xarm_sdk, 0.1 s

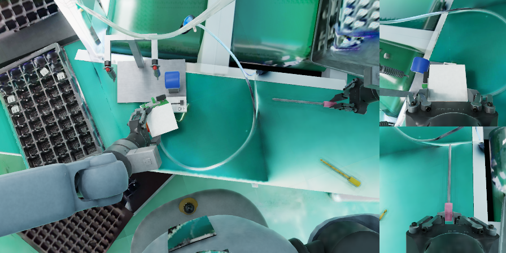R 272 -474 56, 13 32 -94, 91 -42 -1, 15. L 373 1 122, 43 -42 -80, -87 3 -49, 72. Camera 154 -17 1129, 17 -6 -98, -33 -94 0
right.set_servo_cartesian([271.6, -474.3, 56.2, -179.2, -20.1, 65.1])
right.set_gripper_position(121)
left.set_servo_cartesian([372.8, 1.3, 122.3, -148.6, -20.9, -104.1])
left.set_gripper_position(593)

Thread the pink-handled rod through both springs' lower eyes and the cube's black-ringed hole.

right.set_servo_cartesian([273.8, -472.7, 57.9, -179.4, -20.1, 65.2])
right.set_gripper_position(19)
left.set_servo_cartesian([374.4, 2.6, 122.2, -148.5, -20.8, -104.1])
left.set_gripper_position(492)
